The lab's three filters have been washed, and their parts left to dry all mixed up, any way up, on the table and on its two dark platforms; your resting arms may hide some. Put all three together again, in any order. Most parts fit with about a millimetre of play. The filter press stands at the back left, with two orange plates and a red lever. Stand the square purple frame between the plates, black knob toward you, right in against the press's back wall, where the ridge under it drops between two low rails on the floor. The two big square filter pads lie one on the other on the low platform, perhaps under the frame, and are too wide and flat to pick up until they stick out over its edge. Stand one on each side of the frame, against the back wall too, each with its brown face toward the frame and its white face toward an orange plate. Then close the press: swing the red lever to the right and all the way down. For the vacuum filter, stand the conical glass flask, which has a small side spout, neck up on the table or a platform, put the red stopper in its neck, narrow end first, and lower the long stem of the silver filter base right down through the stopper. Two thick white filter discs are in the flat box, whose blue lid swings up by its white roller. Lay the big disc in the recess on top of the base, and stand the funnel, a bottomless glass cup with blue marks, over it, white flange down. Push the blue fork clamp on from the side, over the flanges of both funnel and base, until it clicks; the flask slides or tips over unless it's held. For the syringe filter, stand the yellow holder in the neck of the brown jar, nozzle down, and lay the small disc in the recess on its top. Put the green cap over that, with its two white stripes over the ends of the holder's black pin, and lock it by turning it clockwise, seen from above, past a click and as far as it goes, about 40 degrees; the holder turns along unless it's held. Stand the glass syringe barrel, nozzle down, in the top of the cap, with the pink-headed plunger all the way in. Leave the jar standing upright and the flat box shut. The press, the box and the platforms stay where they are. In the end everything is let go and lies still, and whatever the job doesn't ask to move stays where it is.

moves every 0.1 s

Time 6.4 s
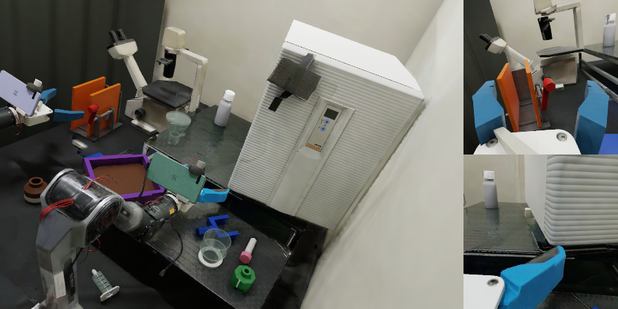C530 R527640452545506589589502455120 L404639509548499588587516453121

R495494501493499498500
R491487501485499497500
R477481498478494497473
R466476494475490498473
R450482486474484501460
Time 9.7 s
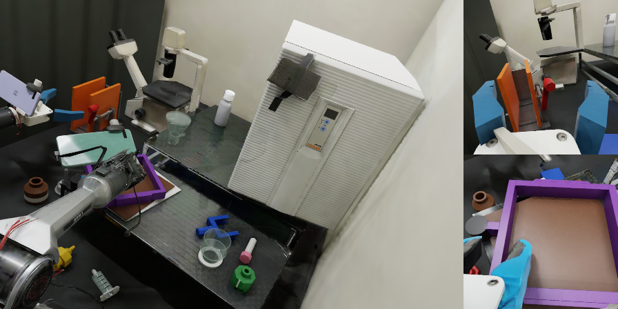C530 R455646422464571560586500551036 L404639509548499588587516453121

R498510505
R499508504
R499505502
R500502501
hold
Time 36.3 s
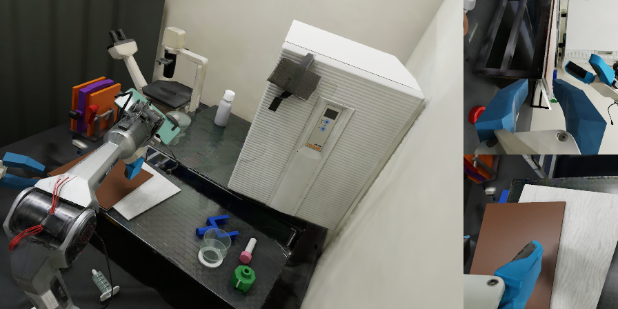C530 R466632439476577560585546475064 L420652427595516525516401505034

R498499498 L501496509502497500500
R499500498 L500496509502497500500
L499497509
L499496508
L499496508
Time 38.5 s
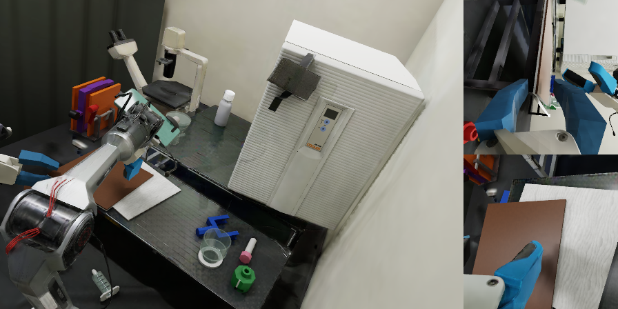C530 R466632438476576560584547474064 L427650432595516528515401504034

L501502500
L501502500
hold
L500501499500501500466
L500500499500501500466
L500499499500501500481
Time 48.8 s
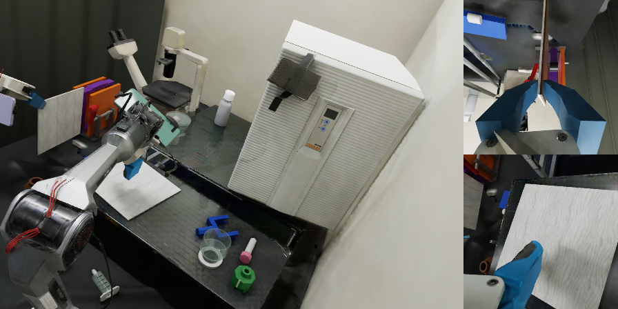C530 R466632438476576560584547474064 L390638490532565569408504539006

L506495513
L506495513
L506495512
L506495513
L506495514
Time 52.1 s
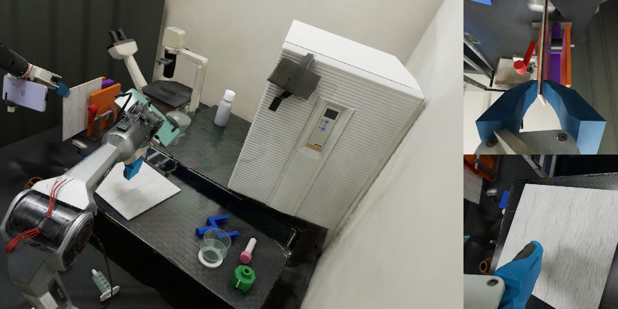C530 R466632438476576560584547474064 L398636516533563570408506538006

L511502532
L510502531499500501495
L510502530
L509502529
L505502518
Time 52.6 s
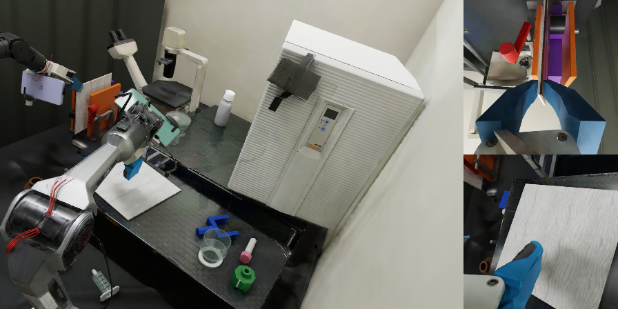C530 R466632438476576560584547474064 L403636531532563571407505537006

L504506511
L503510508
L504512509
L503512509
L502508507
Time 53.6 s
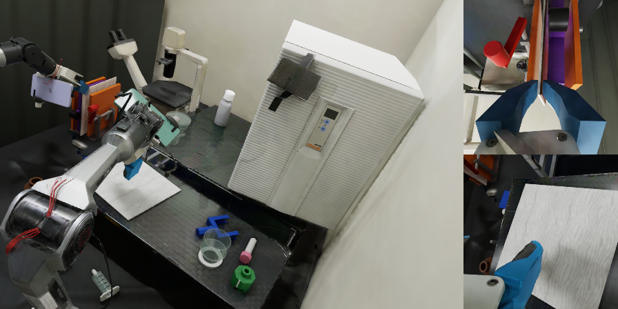C530 R466632438476576560584547474064 L405641538532564570407505537006

L501504502
L500506499
L500505499
L500505499
L500504498
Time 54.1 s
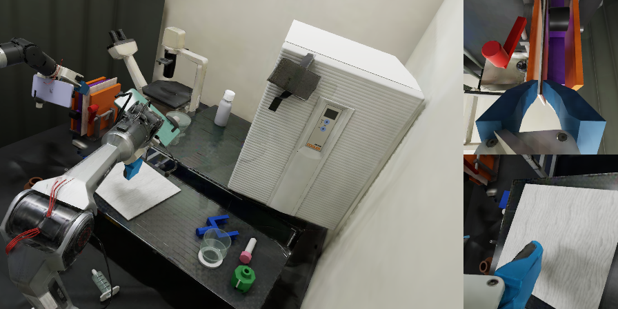C530 R466632438476576560584547474064 L405642539532564570407505537006

L500505498
L500505499
L500504499
L500504499
L500504499
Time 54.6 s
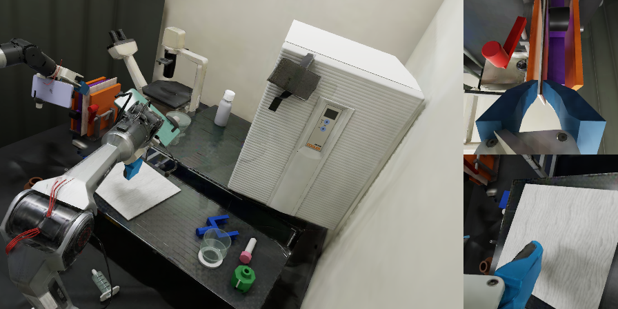C530 R466632438476576560584547474064 L405642539532564570407505537006

L500503499
L500503499
L500503499
L500503499
L500503499
L500503499
L500503499
L500502499
L500502499
L500502499
L500502499
L500502499
L500502499
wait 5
L501501503
L501501506
L501501506
L501501505
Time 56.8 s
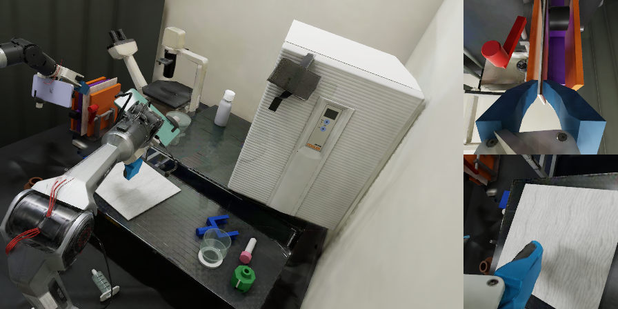C530 R466632438476576560584547474064 L405642539532564570407505538006

L501501505501500500514
L501501505501500500514
L501501504501500500510
L499498502
L499498502
L499498502
L499498502
L499498502
R509503501499502498500 L497491498
R517505501498504497500 L495485494
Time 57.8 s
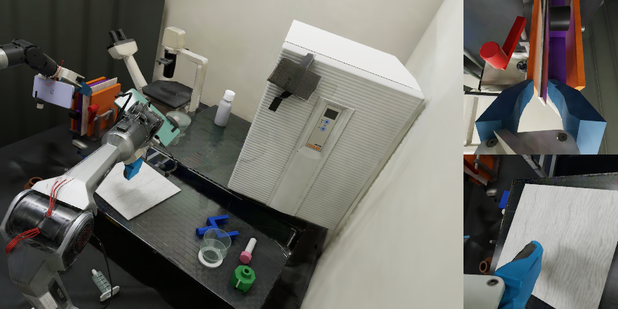C530 R466632438477576560584547473064 L406643540532564570408505538018

R535510501497507494500 L493474481503502502500
R550514501496510491500 L491463469506505504500
R564517501494512488500 L492465452517513512500
R571518502494512486500 L495473440527520519500
R566515502495511487500 L499488447536522521500
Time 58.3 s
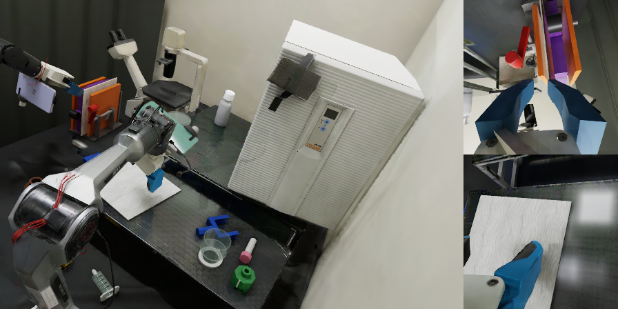C530 R486638437494583556585534459064 L403636523536556575415485551018

R558513501497509488500 L501496459543522520500
R537514503499506492500 L512498463544525518500
R522517504500504495500 L522498461542528518500
R511515503500502498500 L534496449538533518500
R507510502 L540498438535536520500
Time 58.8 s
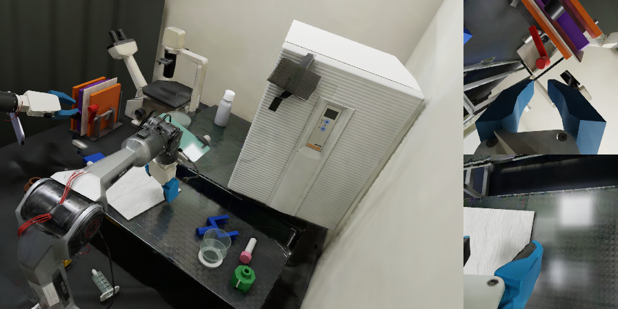C530 R496644438504584554584527453064 L409642506555527579450435557018

R506505502 L535502433533534520500
R506503502 L531505430532531519500
R506503501 L526507429530529518500
R506502501 L522508429528528517500
R505502501 L517506439524523513500
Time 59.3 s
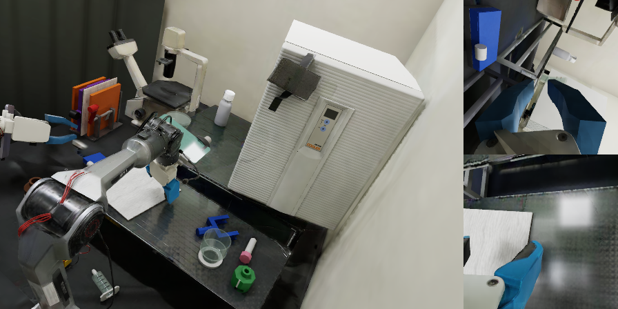C530 R497644438504584555584527453064 L421647478581517557492408538018

R503502500 L512505448520519510500
L508502461515514507500
L505501470512510505500
L503499482508506502500
L501498491504503501500
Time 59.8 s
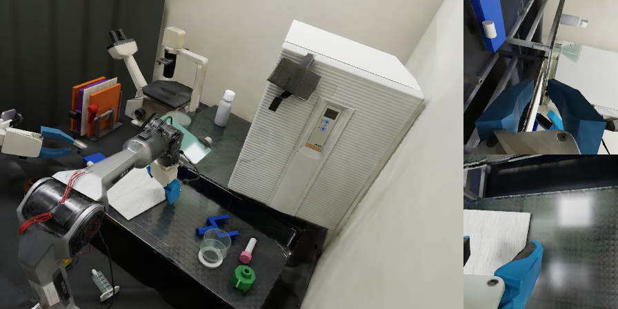C530 R498645438505584555584526453064 L424649464588515545506402521018

L500496497
L499497499
L499496500
L499495500
L499496500
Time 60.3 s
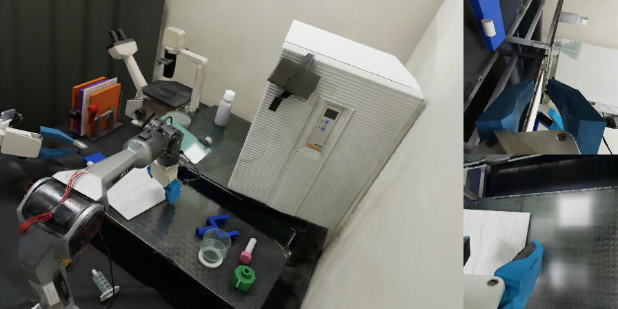C530 R498645438505584555584526453064 L424648463589515544506402521018

L499498501
hold
hold
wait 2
R499506501
R499513501
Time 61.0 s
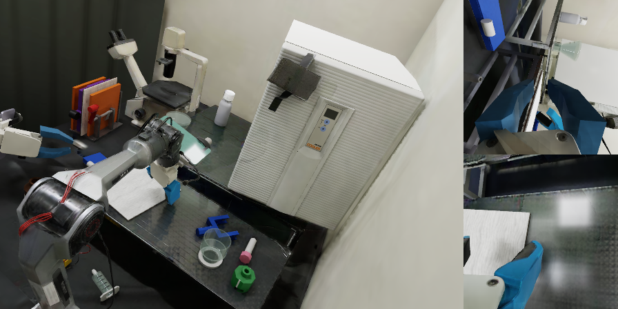C530 R498646438505584555584526452064 L424648464589515544506402521018

R499515501
R499513501
R497508502
R496505503
R493503504
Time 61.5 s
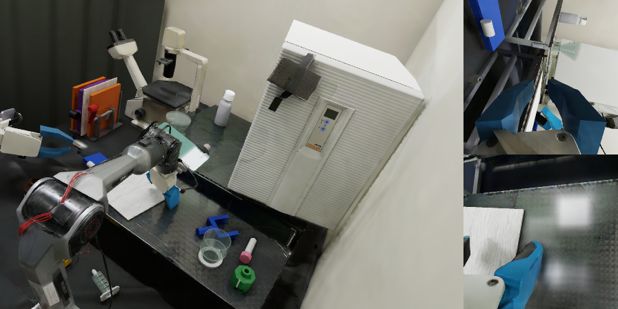C530 R498650438506583555584526452064 L424648464589515544506402521018

R491502504
R488503504
R487502505
R484502507
R481502509
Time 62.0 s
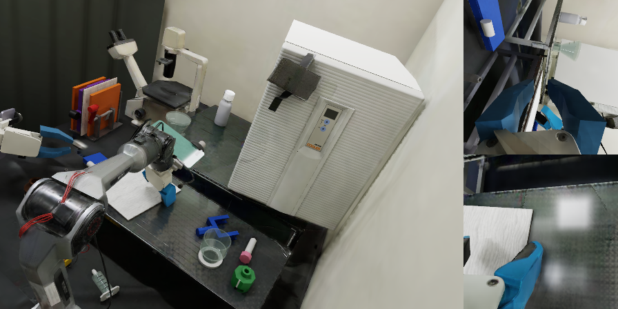C530 R495650440506583555585524453064 L424648464589515544506402521018

R478502510
R476502512
R475502512500500503500
R475502512500500503500
R475501512500501503500
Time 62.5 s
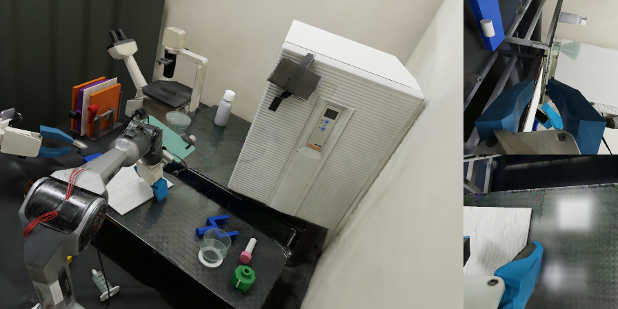C530 R488650444507583555585524454065 L424648464589515544506402521018

R475502513500501503500
R475502512499501503500
R476502511499501503500
R475502511499501503500
R476502509499501503500
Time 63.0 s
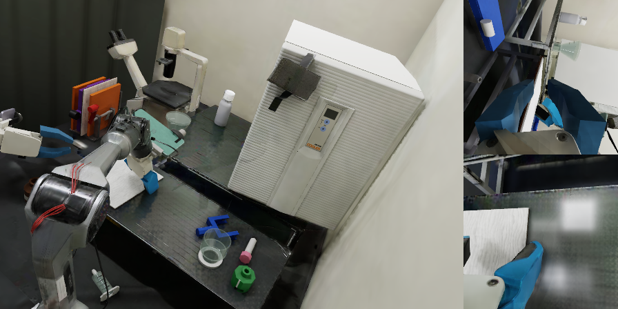C530 R481650449506583556585525454065 L424648464589515544506402521018

R482503505498501503500
R488503502498501502500
R496502497
R501500494
R504496492
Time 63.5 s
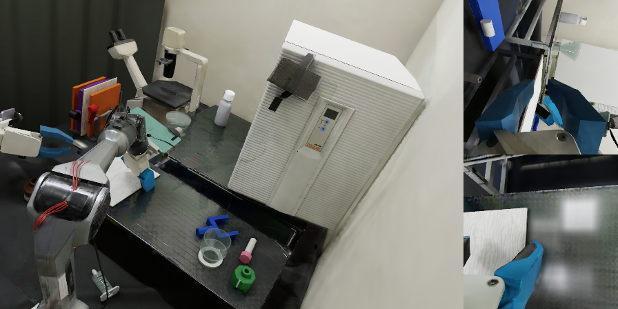C530 R479650450506583556585525454065 L424648464589515544506402521018

R505493491
R504487491
R502481493
R499481496
R497486498
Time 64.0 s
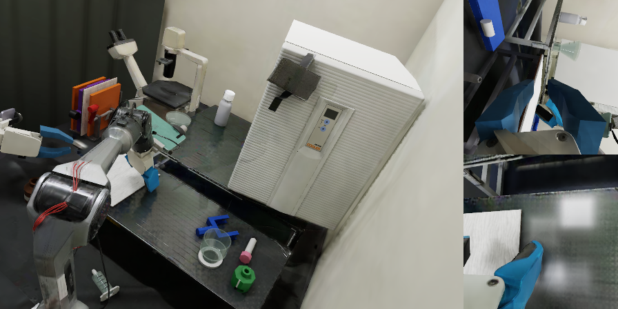C530 R482647448506584554585524453065 L424648464589515544506402521018

R496492498
R496493498
R496493498
R496494498
R497494499
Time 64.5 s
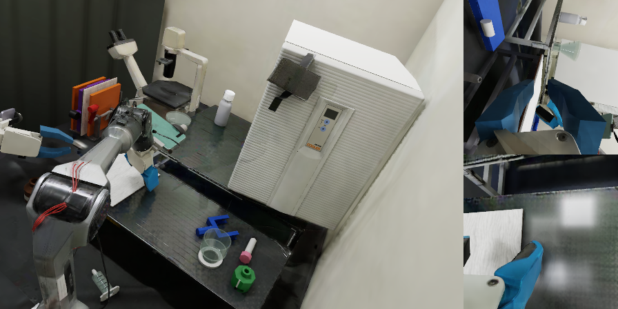C530 R481646448506584554585525453065 L424648464589515544506402521018

R498496500
R499498500
hold
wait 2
R500492500 L499499492502502501500
R500485500 L498499485504505501500
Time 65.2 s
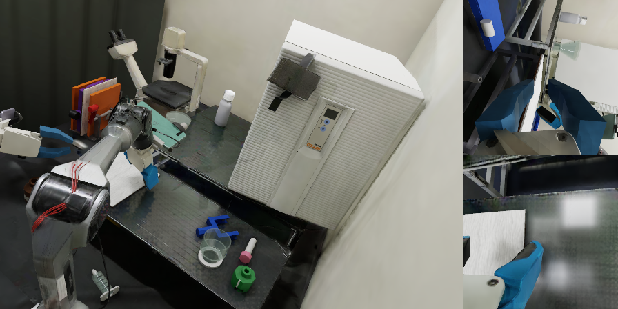C530 R481644448505584555584525453065 L424648463589515544507402519018

R511476496501499494500 L495501472506508502500
R523473491502498488500 L494504461507511503500
R538468485504497480500 L491509449507514505516
R550462482506497473500 L490513442507516505516
R548464483506498474500 L493514444505516504507
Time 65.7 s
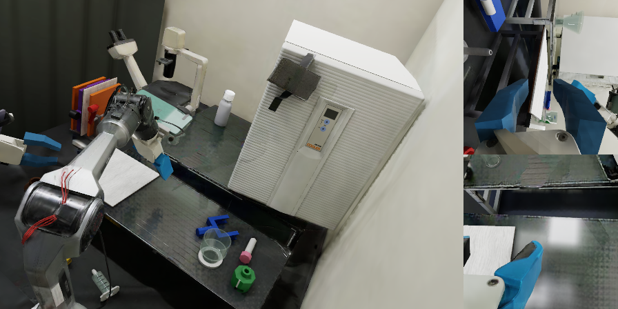C530 R491630443519578560590511457065 L420649448594515531514401507034

R541471486505498478500 L497513449503515503500
R531480491504498483500 L507508468501510502500
R524484494503498486500 L515505484500505501500
R515491498502499491500 L513503494
R509496500501499494500 L506503501
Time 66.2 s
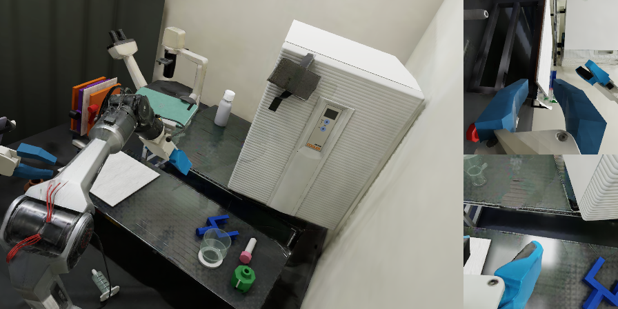C530 R500621439531570564591497459065 L423651437597516520516401502034

R506500502500499496500 L501504504
R505501502 L500504503
R504501502 L501504502
R504501502 L501504502
R503501502 L500504502
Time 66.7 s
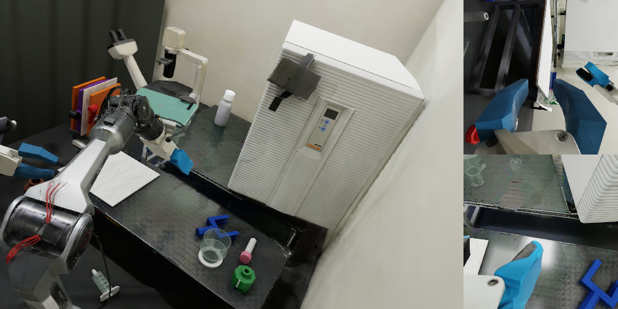C530 R501621439532569565591495460065 L424651438596516521516401502034

R502501502 L500503501
L500502500
hold
hold
hold
L507502500
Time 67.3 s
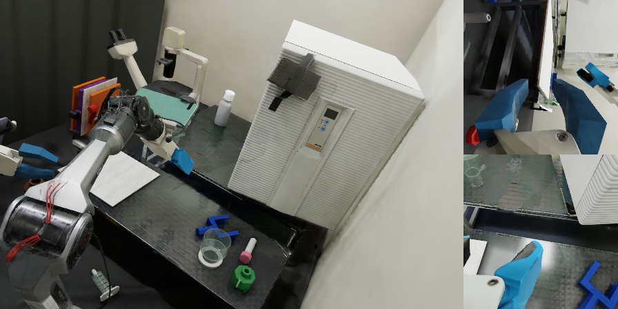C530 R501621440533569565592494460065 L424651438596517521517401503034

L515504501499499499500
L517504503
L516503505
L512501505500498499500
L509500504
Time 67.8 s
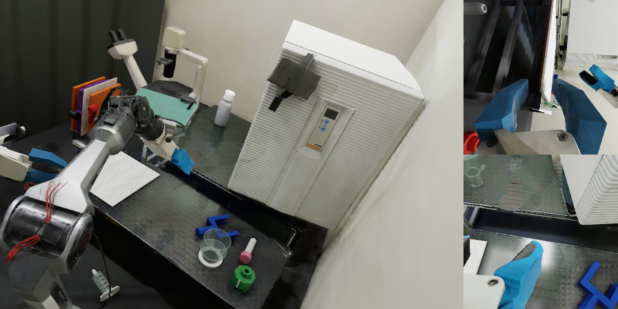C530 R501621440533569565592494460065 L430654438596517521516401505034

L505498503
L503498502
L501497501
L501497501
L501497501
L501497501
L501497501
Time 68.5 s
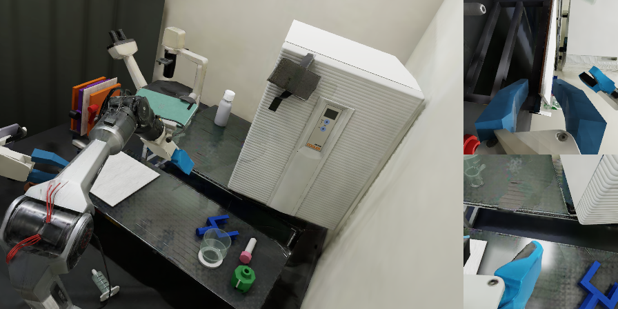C530 R501621440533569565592494460065 L431654439596516522516401505034

L500497501500500500466
L500498501500500500466
L500498500500500500482
L500500499500501500495
L500500499500501500495
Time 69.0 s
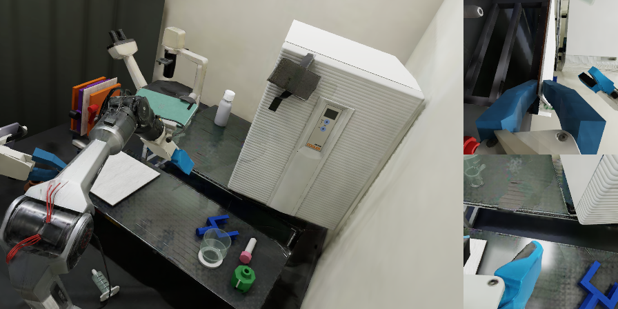C530 R501621440533569565592494460065 L431653439596516522516401505006

L500500499500500500495
L500490498
L499481499499501500495
L497464502499500499495
L497448504
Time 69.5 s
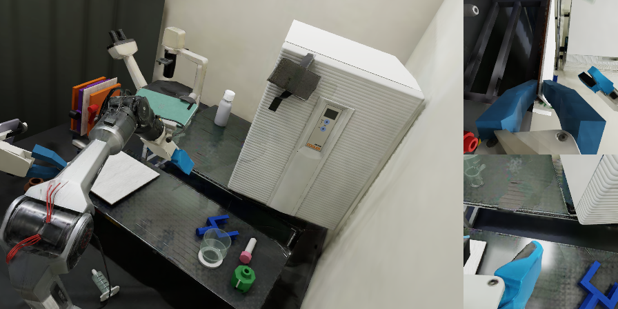C530 R501621440533569565592494460065 L430649439596519521518402507006

L494433515499495492495
L492426525497490487495
L488425532495486483495
L484425537494484481495
L479426541493482479495
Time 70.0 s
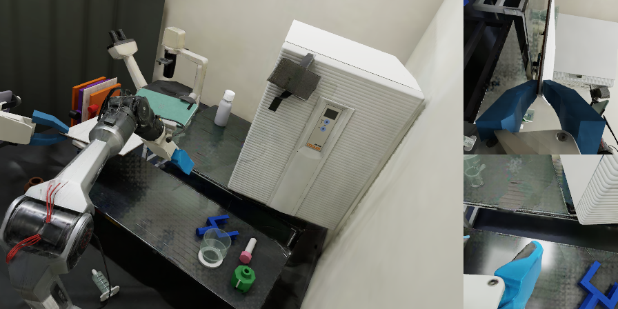C530 R501621440533569565592494460065 L427625450593507535502401515006

L474426544493481478495
L468430546492479478495
L462434547491478478495
L455442549489476478495
L450449549487476478495
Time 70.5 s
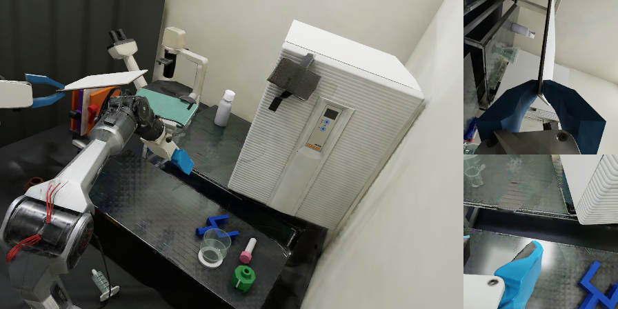C530 R501621440533569565592494460065 L414605470578493562471408525006

L444461549485475478495
L440470548483474478495
L437483544480473478495
L435493540478473478495
L437508531474474479495
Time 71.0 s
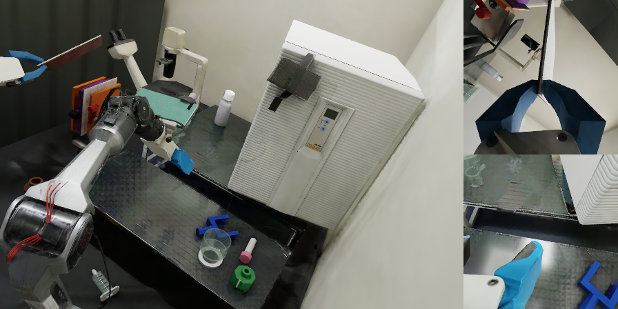C530 R501621440533569565592494460065 L389604491545501589437429532006

L442519523472476479495
L451532512469478478495
L460541504467479478495
L477549495464483478495
L492555488463486478495
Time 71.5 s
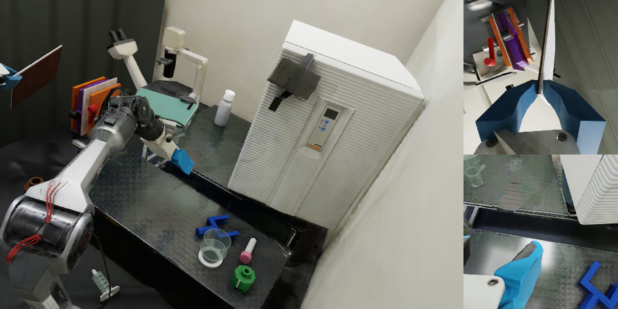C530 R501621440533569565592494460065 L369624494519540590411469532006

L511550484465491479495
L523543484468494480495
L524521498480498486495
L521503512492500492495
L515491520500501496495
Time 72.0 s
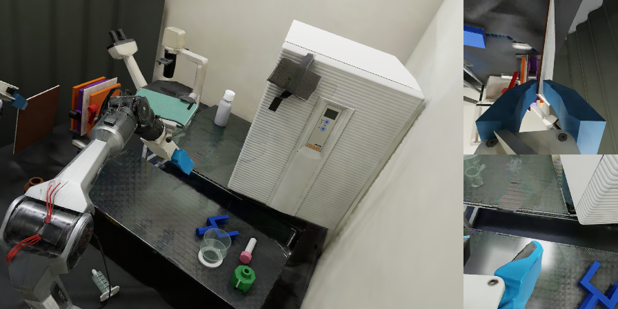C530 R501621440533569565592494460065 L376642490522568570405500530006

L509485523504501499495
L506484518505502499495
L504484512506502499495
L503484509506502499495
L504484508506501499495
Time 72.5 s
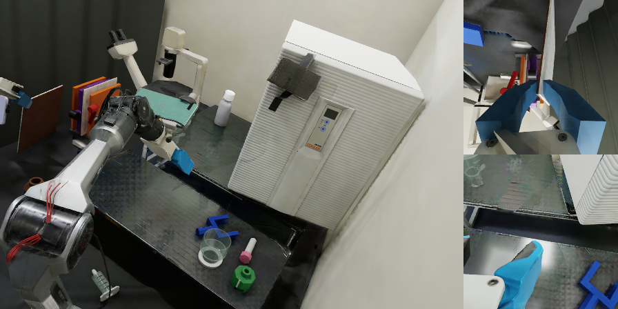C530 R501621440533569565592494460065 L377642493522569569405501530006

L503484508506501499495
L503484508506501499495
L502486507505501499495
L502490505504501500495
L501494502
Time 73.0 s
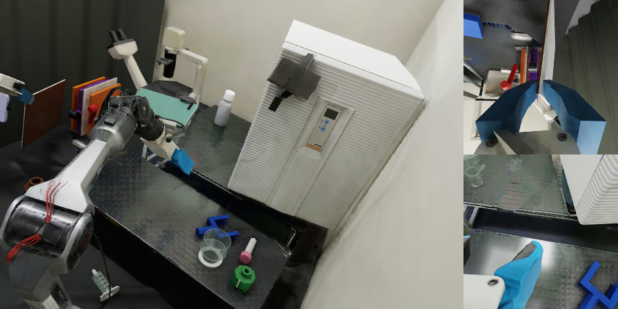C530 R501621440533569565592494460065 L378639495523565572405500531006

L500498500
hold
hold
L499499499500502499495
L500498499499503498495
L501497499499505497495
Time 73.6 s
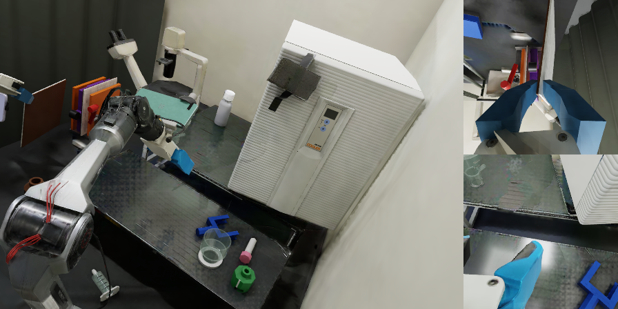C530 R501621440533569565592494460065 L377639496525565572406500533006

L504496498499505495495
L505497497499506495495
L505498496498506495495
L505498496498506496495
L506499496498506496495
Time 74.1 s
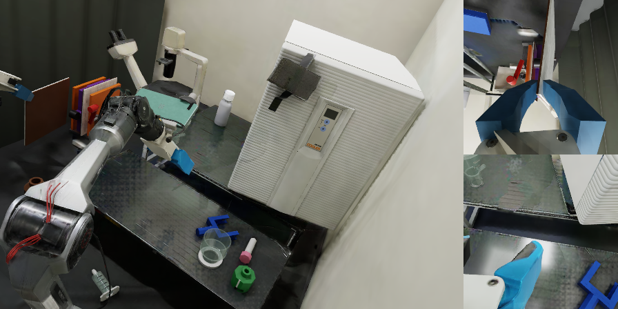C530 R501621440533569565592494460065 L378637496533563570408505539006

L506501496497506495495
L506502496497506495495
L507503496497505496495
L507504496497503497495
L507504499497502498495
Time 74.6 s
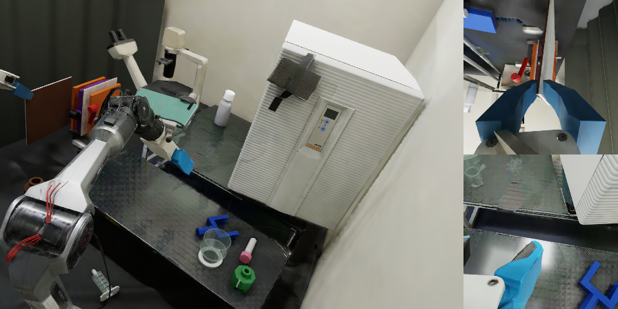C530 R501621440533569565592494460065 L378636496539562568410508544006

L507504502497501498495
L507504502497501498495
L507504502497501498495
L508504504497501498495
L508504503497501498495
